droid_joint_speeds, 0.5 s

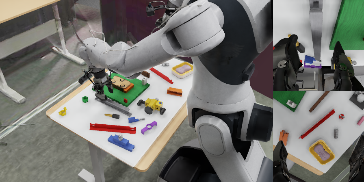R joints -72 -37 77 -127 -34 4 86, 369 -237 263, 35 24 -91, 57 -82 0, 109. L joints 31 -86 -36 -36 38 23 -86, 438 135 61, -25 -1 -97, 1 -100 1, 55. Camera -219 846 883, 43 -64 -64, -83 -56 0

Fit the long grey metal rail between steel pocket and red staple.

[0.00, 0.00, 0.00, 0.00, 0.00, 0.00, 0.00, 0.10, 0.13, 0.10, 0.03, -0.27, 0.03, 0.11, -0.05, 0.64]
